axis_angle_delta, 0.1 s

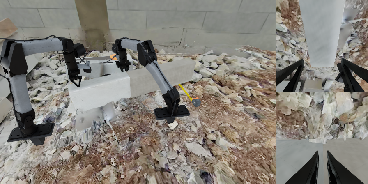R 406 -152 160, -2 -1 -100, 22 -98 0, 22. L 253 161 240, -1 0 -100, -97 -24 1, 98. Camera -553 -90 783, 75 -13 -65, -18 -98 0

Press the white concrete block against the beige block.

right position: 0.0 0.0 0.5; rotation: 0.16 -0.31 0.94 0.7; gripper: 2.2
left position: 0.0 0.0 0.0; rotation: -0.02 0.50 0.87 0.2; gripper: 9.8
